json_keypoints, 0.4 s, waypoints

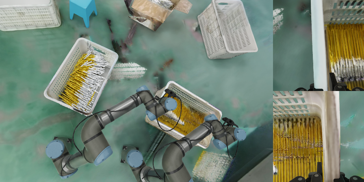R 307 -865 290, 19 -8 -98, -37 -93 0, 13. L 449 -406 290, 29 -12 -95, -38 -93 1, 13. Camera 142 21 1503, 27 -18 -95, 13 -97 22
{"right": {"points": [284.8, -855.0, 407.0, 313.5, -849.5, 289.5, 301.4, -879.7, 289.6]}, "left": {"points": [414.4, -391.3, 404.1, 442.9, -421.3, 290.2, 455.1, -391.0, 290.0]}}

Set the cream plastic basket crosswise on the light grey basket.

{"right": {"points": [311.5, -745.7, 529.1, 338.7, -745.7, 411.8, 331.9, -764.6, 412.0]}, "left": {"points": [428.8, -276.6, 526.5, 460.9, -300.6, 412.9, 467.9, -281.7, 412.7]}}
